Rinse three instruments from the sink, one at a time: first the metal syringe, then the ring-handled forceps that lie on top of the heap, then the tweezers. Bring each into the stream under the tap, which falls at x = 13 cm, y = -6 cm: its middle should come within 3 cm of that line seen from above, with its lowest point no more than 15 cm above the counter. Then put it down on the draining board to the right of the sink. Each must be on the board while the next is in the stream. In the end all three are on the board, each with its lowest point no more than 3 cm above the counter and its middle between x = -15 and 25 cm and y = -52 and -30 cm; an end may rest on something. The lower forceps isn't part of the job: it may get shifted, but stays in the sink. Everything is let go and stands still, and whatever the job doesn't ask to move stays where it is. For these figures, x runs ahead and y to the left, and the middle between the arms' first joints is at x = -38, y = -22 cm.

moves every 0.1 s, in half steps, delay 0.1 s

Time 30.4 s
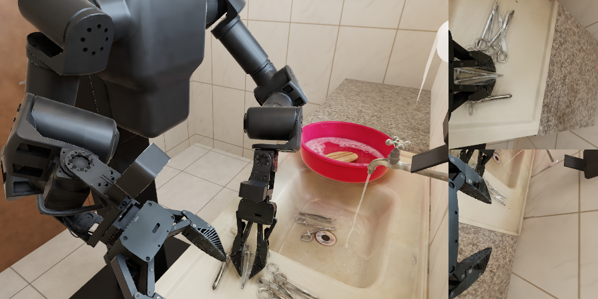C529 R502597313578560480473502404095e406585382 L510646359481583447406500534018e537574469

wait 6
L500488500
L500476500
L508456502
L517444509500496500500
L532460523499484498500
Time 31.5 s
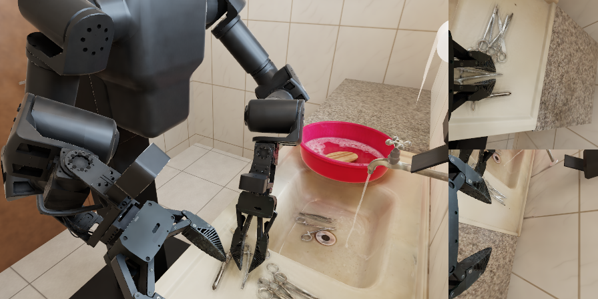C529 R502597313578560480473502404095e406585382 L511641361481583448406500534018e538573470

L538482538497474499500
L534504557501470502505
L535506559501468502505
L535506559499468503507
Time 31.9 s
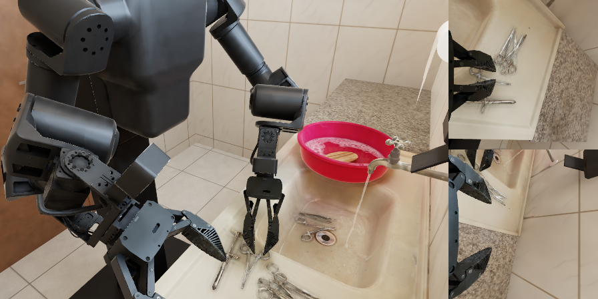C529 R502597313578560480473502404095e406585382 L519637368492583445401502516020e534577479

L536508560499468503500
L537510562501466502505
L536510560501466502500e462514557
L536510560500468504505e466508557
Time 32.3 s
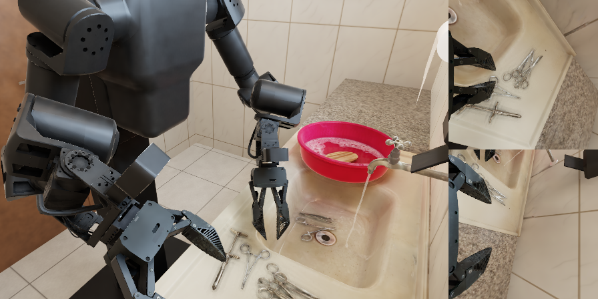C529 R502597313578560480473502404095e406585382 L528638380506583444400501492027e525582490

L543508561501468502500
L539508558498466501505
L536510560499466503500
L537510562501466502505
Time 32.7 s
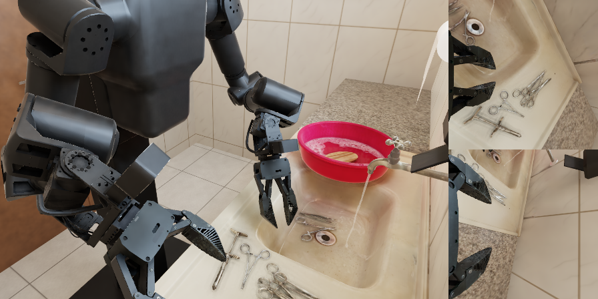C529 R502597313578560480473502404095e406585382 L537639391518583447405501469032e517584500

L537508559501468502500e467498543
L534510557499470503500e474492543
L543514561502470499500
L537516559501470502500
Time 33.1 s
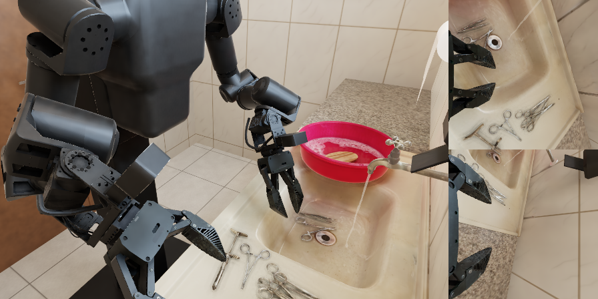C529 R502597313578560480473502404095e406585382 L545640403530583452415500448035e509584508

L535516559501472502500
L536520558501474502500
L535522556502476503500
L537528559504476502505
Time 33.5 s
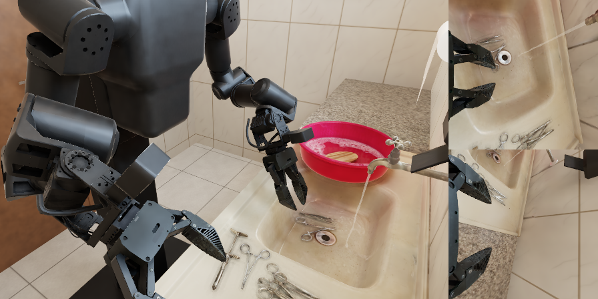C529 R502597313578560480473502404095e406585382 L554644416538583460428500431036e502583514

L538528557504476502505
L534532557502480503500
L535532556502480503500
L533532555505482504500
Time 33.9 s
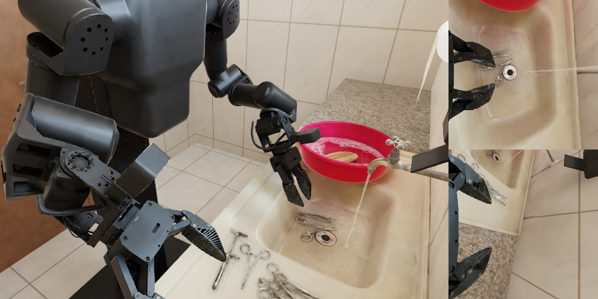C529 R502597313578560480473502404095e406585382 L561649425542584466438500422040e499583516

L528526544502486503500
L522520533501488502500
L510514522503494501500e488504495
L510510517501494502500e490504494
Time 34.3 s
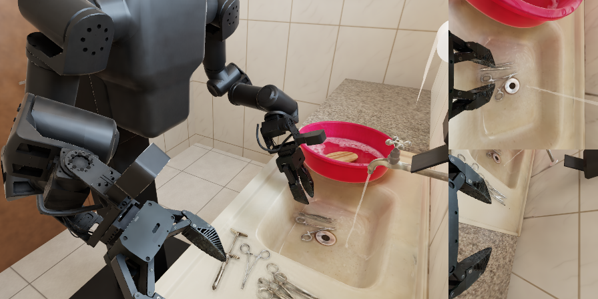C529 R502597313578560480473502404095e406585382 L567653433543586472445500416040e498582518

L509510516499494503500
L511512519501494502500
L506510515
L505508513500496500500
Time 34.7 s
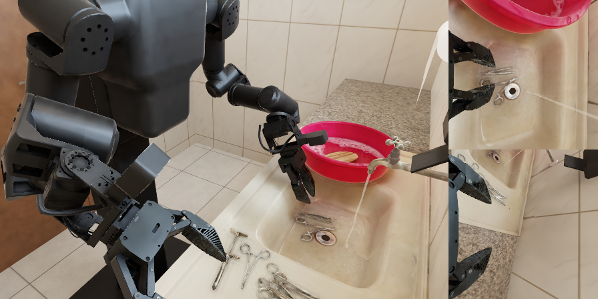C529 R502597313578560480473502404095e406585382 L568655436543586474448500414040e497582517

L507506512
L504508511501496502500
L506506510
L505506509501496502500
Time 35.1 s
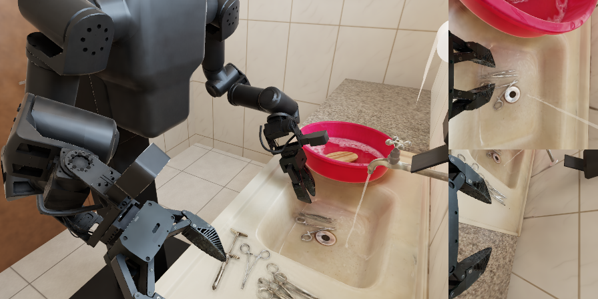C529 R502597313578560480473502404095e406585382 L570657438544586475451500413040e497582518

L504504507
L502502503
hold
hold
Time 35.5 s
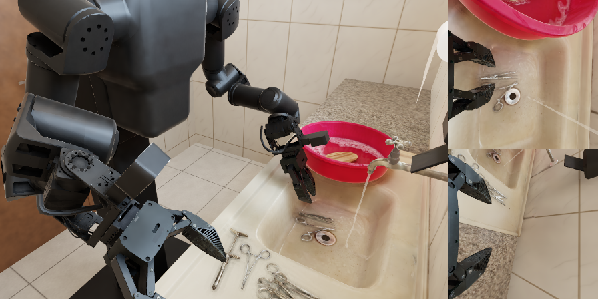C529 R502597313578560480473502404095e406585382 L570657439544587476452500412040e497583517

hold
L512520493500494500492
L524538486500486500492
L526544478500486500486
L526544478500486500490
L519536482497490499492
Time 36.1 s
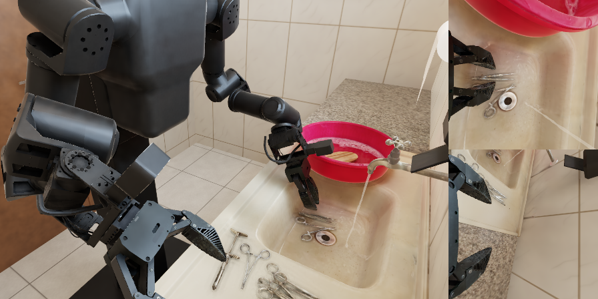C529 R502597313578560480473502404095e406585382 L575664437546587480460501409029e497585511

L511530487498494501500
L506526494
L506522494
L502512496499500498477
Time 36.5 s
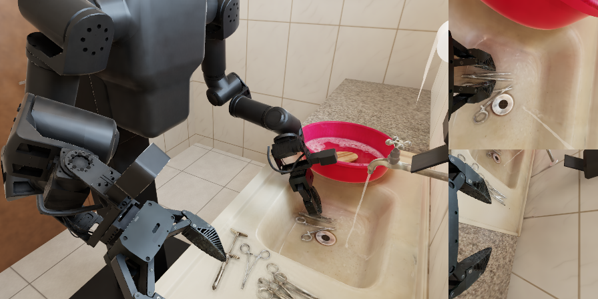C529 R502597313578560480473502404095e406585382 L578671435546587482463500407024e498587506

L500504496499500498477
L498500497500502500485
L495502499
L495502499
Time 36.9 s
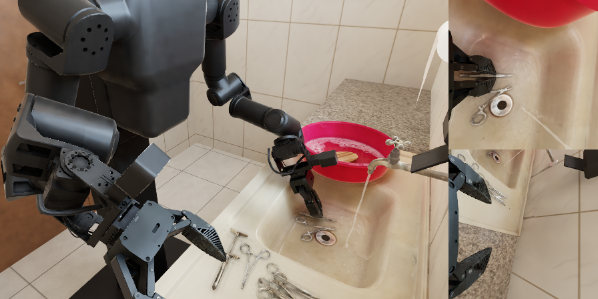C529 R502597313578560480473502404095e406585382 L578671434547586481463500407005e499587506

L497502499
L497492499
L497482499
L503450501498500492496
L506428503495498484496
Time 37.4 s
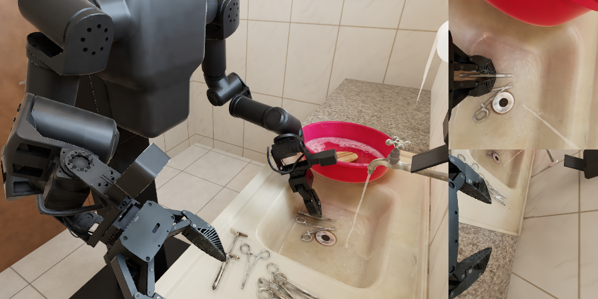C529 R502597313578560480473502404095e406585382 L577667434548585480462500407005e498587507

L502454503496498489496
L499486503
L503498505
L505496501
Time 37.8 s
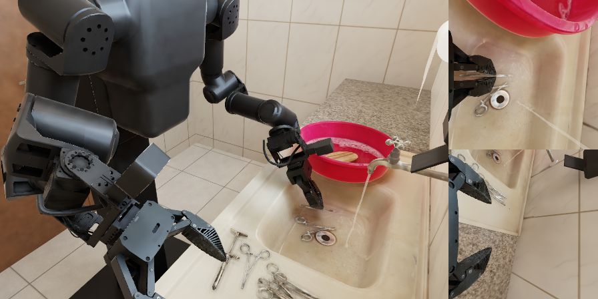C529 R502597313578560480473502404095e406585382 L577661434552583479463500407005e495586510

L505496501
L504496502
hold
hold
hold
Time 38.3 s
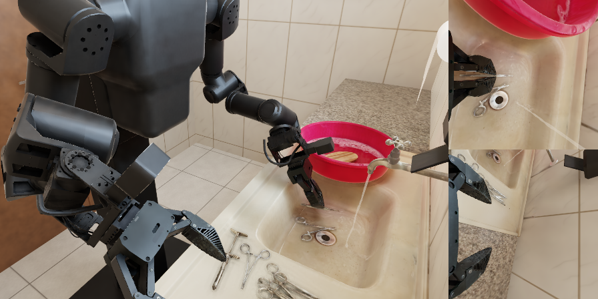C529 R502597313578560480473502404095e406585382 L578661434552583479463500407005e496586510

hold
L508486474500510493496
L517472450500520484496
L520462432499526482496
L520464435499526482496
L524466435499526482496
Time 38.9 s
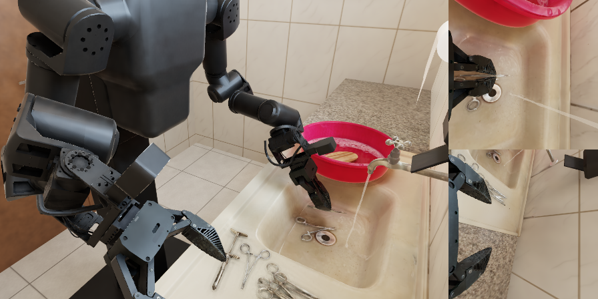C529 R502597313578560480473502404095e406585382 L582655424558576471449505414005e501585510

L524470435498528485496
L527476440499528487496
L525482453500524488496
L521486460500520493496
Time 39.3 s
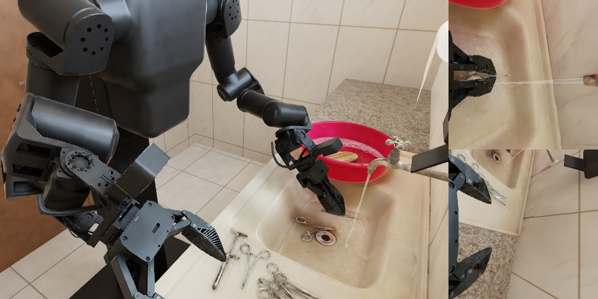C529 R502597313578560480473502404095e406585382 L586650413559570460436510424005e508584510

L512492477500510496496
L510492482500508496496e509500492
L507496480501510497496
L509494481501510497496
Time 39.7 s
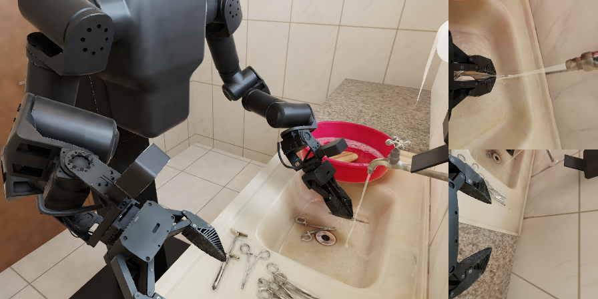C529 R502597313578560480473502404095e406585382 L589648408557568454429512430005e513583508

L509496483501508497496
L509496488501506497496
L505496488499506498496
L506498490
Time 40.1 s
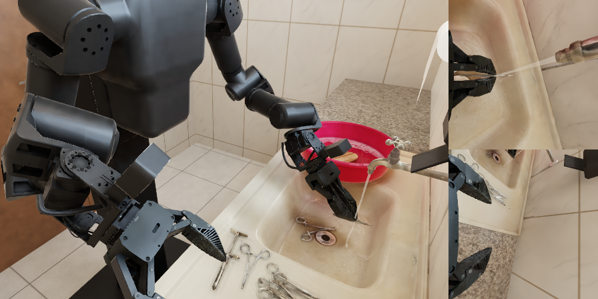C529 R502597313578560480473502404095e406585382 L590647405556567451426513434005e516582508

L507498491499504498496
L506496490499506498496
L505498492
L502500496
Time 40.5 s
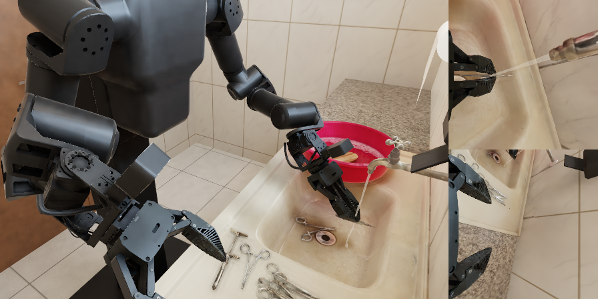C529 R502597313578560480473502404095e406585382 L591646403555566449424513436005e517582507

hold
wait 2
L475494485503508501496
L450486471505516504496
L438480462504518507496
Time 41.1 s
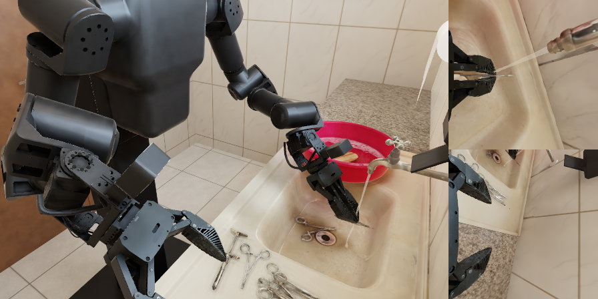C529 R502597313578560480473502404095e406585382 L588646401552567448422514439005e518582507

L443480462504518507496
L441480463504518507496
L440478461503518505496
L440478461505518504496
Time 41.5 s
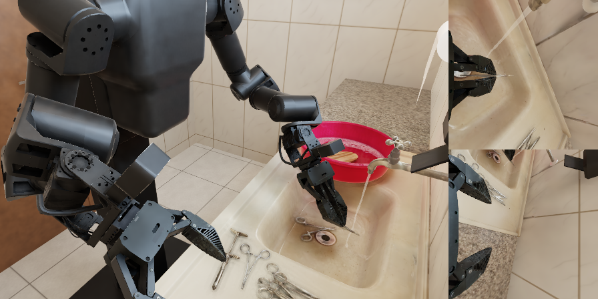C529 R502597313578560480473502404095e406585382 L574642394541572444414511451005e520581504

L438480462506518506496
L440480461503518505496
L442480460503518505496e501508467
L438484462506518506496e501510462
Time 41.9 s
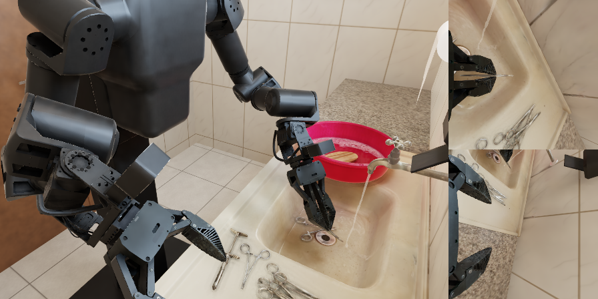C529 R502597313578560480473502404095e406585382 L563640388532576443408510462005e522582500

L437482460505518504496
L438486462504518502496
L438488462505516504496
L436492463505516504496
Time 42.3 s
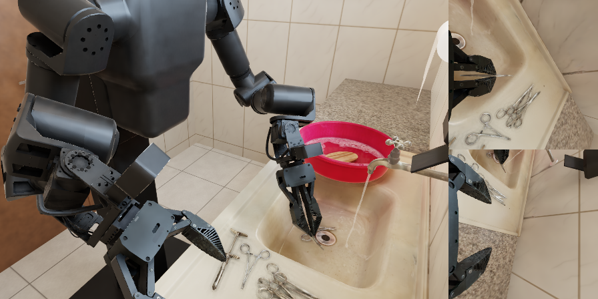C529 R502597313578560480473502404095e406585382 L550637381522579443404508474005e523583493

L440490461502516503496
L439496464505518504496
L439496464505518504496
L439496464504516502496
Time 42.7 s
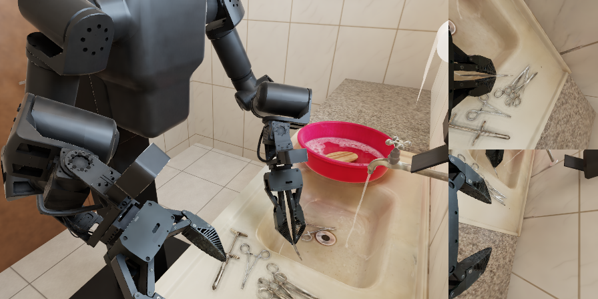C529 R502597313578560480473502404095e406585382 L538636373513581443401506485005e524584484

L437500465504516502496e515492459
L436502466505516504496e519488457
L445502465505516501496
L442500465505516501496
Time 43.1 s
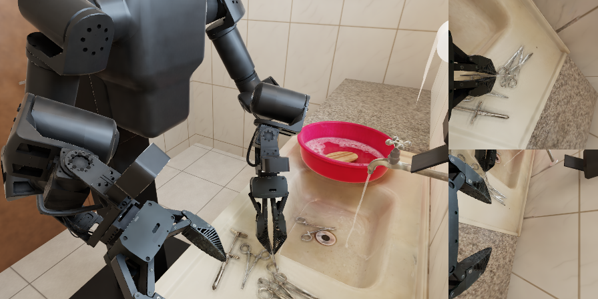C529 R502597313578560480473502404095e406585382 L525636366504583445400503497005e526582476

L437502465504516502496
L437502465504516502496e512484453
L441504467504516502496e515480451
L472500477502508499496
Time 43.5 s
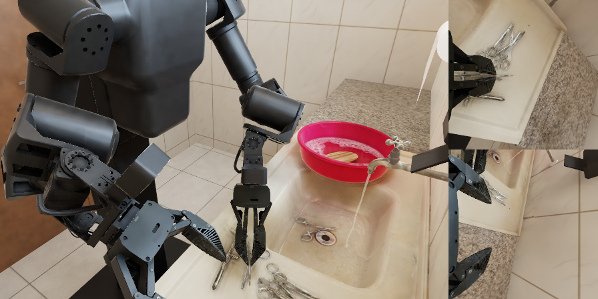C529 R502597313578560480473502404095e406585382 L510637359495585447400501510005e526580466

L475510485502506499496
L470520485504508500496e517482474
L470520485503508501496e523478472
L491520489502506496496
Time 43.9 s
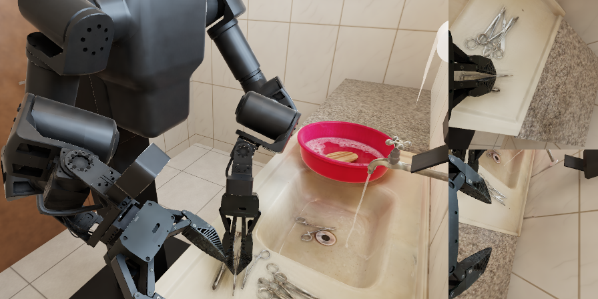C529 R502597313578560480473502404095e406585382 L504639356492585449401499514005e528578461

L492522495
L490518494
L492514495e514488492
L494512497501502502496e518484492
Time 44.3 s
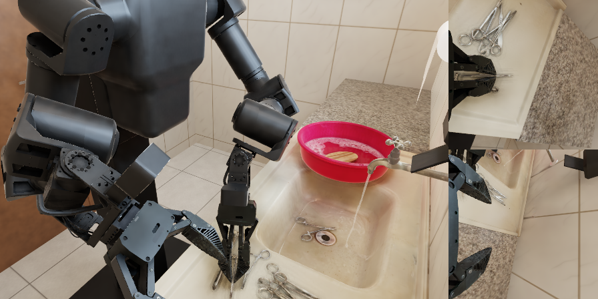C529 R502597313578560480473502404095e406585382 L502643354492586450401500516005e529576459

L504512500
L502510499
L496510498502502499496
L494510497
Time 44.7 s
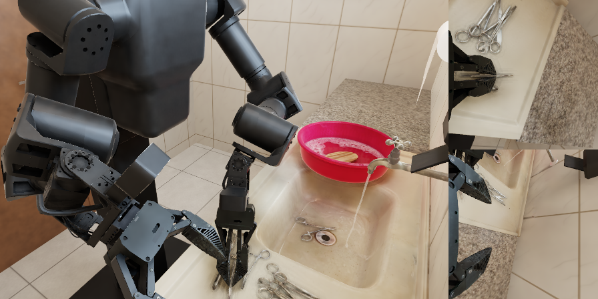C529 R502597313578560480473502404095e406585382 L502645354492586450401500516005e531575458

L496506498
L497504499500502500519e511490496
L499502498500500500519e511490496
L507502500501500497516
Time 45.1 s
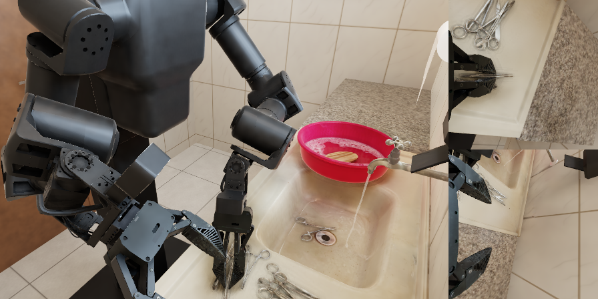C529 R502597313578560480473502404095e406585382 L501646353491586450402500518012e531574457

L504500502500500500506
hold
hold
hold
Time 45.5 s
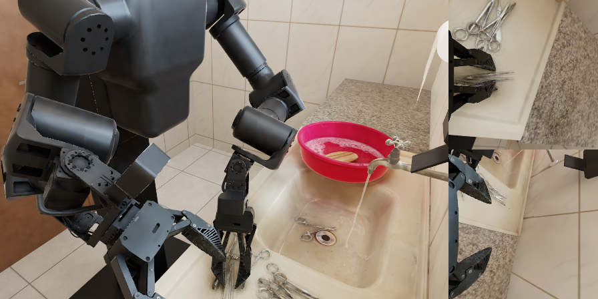C529 R502597313578560480473502404095e406585382 L502647354491587451402500517023e532573457

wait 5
L500488500
L500476500
L511442503496500500519
L517414506491500501519
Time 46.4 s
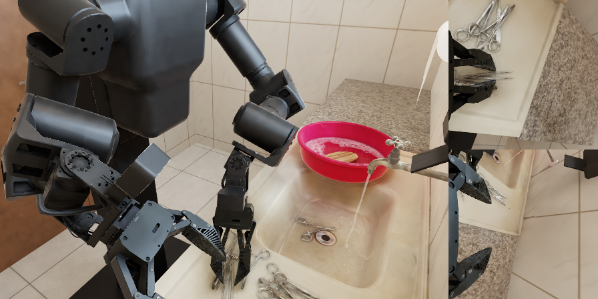C529 R502597313578560480473502404095e406585382 L501643354491586450402500518025e533573457

L527402507487500501533
L524404509487500501524e540476528
L517444506493500500515e530480515
L512480497496500498506
